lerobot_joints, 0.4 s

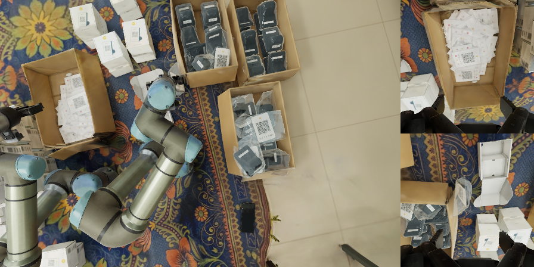R joints 45 -127 111 -95 -70 -40, 372 -285 420, 46 2 -89, 0 100 2, 88. L joints 72 -126 113 -104 -81 -14, 378 290 417, 47 2 -88, 2 100 3, 88. Camera 68 -365 1240, 7 -1 -100, -21 -98 0
{"right_j1.pos": 45.2, "right_j2.pos": -127.2, "right_j3.pos": 111.3, "right_j4.pos": -94.8, "right_j5.pos": -70.5, "right_j6.pos": -40.3, "right_grip.pos": 100, "left_j1.pos": 71.7, "left_j2.pos": -126.2, "left_j3.pos": 113.0, "left_j4.pos": -103.8, "left_j5.pos": -81.1, "left_j6.pos": -13.9, "left_grip.pos": 100}

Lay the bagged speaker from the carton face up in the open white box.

{"right_j1.pos": 38.0, "right_j2.pos": -125.3, "right_j3.pos": 111.0, "right_j4.pos": -94.3, "right_j5.pos": -72.5, "right_j6.pos": -33.4, "right_grip.pos": 100, "left_j1.pos": 71.7, "left_j2.pos": -126.2, "left_j3.pos": 113.0, "left_j4.pos": -103.8, "left_j5.pos": -81.1, "left_j6.pos": -13.9, "left_grip.pos": 100}
